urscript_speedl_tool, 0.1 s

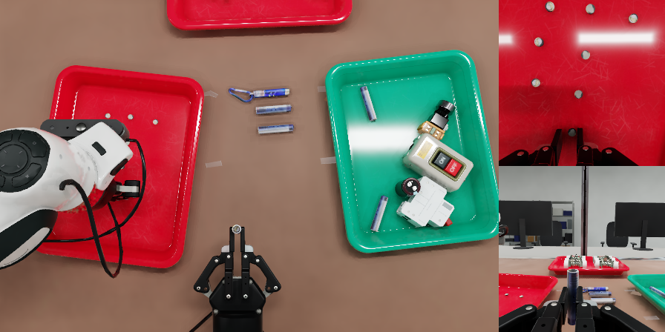R -33 755 -1, -1 0 100, 100 0 1, 13. L -254 846 69, 0 100 -1, 100 0 0, 21. Camera 865, -2 99 14, 100 2 0

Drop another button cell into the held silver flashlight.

speedl(in_tool([0.000, 0.000, 0.000, 0.00, 0.00, 0.00]), a=5) # right
rq_move(255) # right
speedl(in_tool([-0.001, 0.001, 0.003, 0.00, 0.00, 0.00]), a=5) # left
rq_move(197) # left
